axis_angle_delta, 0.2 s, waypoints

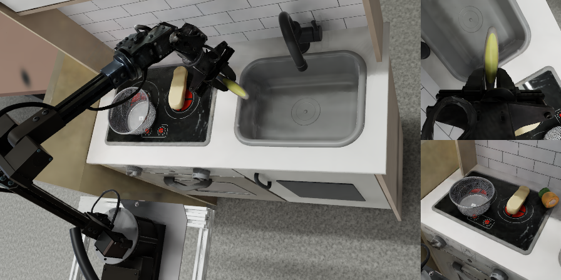R 288 -189 104, -2 -12 -99, -81 59 -6, 16. Camera -17 -503 700, 27 46 -84, 11 -89 -45

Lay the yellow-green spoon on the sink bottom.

position: -0.2 -4.7 -2.4; rotation: 0.29 0.70 0.66 0.8; gripper: 0.0
